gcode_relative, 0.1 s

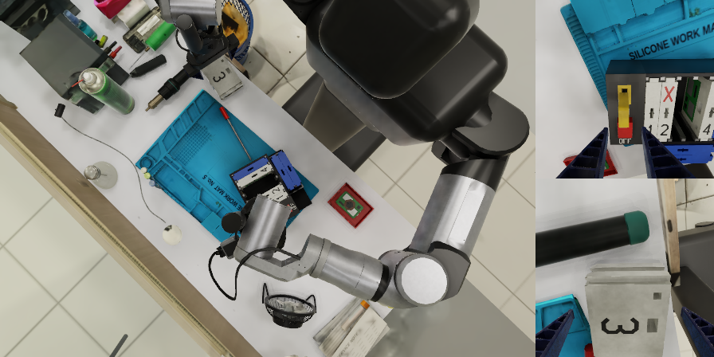R 164 -372 59, 0 0 -100, -98 19 0, 102. L 383 53 169, 0 0 -100, -28 -96 0, 34. Camera 352 21 1051, -6 -5 -100, -69 72 0

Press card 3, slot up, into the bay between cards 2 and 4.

T1 G91 G1 X-0.2 Y0.0 Z-4.9 A0.0 B0.0 C0.0 S103.4
T2 G91 G1 X0.0 Y0.0 Z0.0 A0.0 B0.0 C0.0 S34.0
